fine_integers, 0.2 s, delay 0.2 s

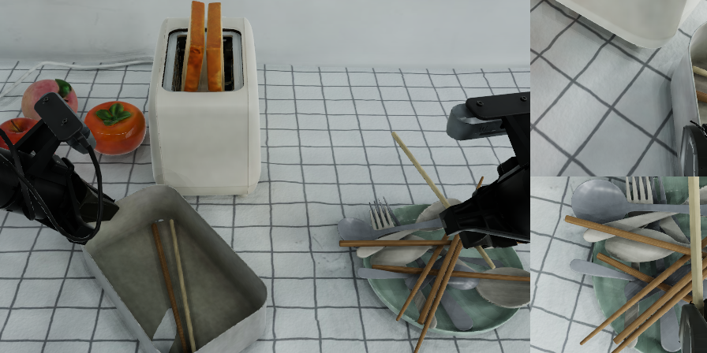R 365 -183 119, 38 20 -90, 30 -95 -9, 4. L 452 200 56, 41 -53 -74, -79 -61 1, 2. Camera 12 30 520, 73 -2 -68, -1 -100 2
36473,-18276,11923,-28977,-4183,-6203,365,45239,19957,5625,23951,-11699,9191,216

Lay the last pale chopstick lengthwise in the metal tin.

36778,-19228,12833,-29885,-4738,-5822,0,45245,19980,5630,23950,-11709,9191,0
